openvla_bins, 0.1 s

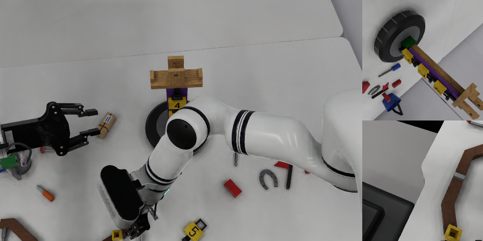R -115 211 713, -41 64 65, -52 -75 41, 35. L -160 4 606, 88 -19 43, -6 -96 -29, 29. Camera 799, 0 -46 -89

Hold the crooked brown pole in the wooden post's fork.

122 136 133 128 127 128 140 128 128 128 128 128 128 113
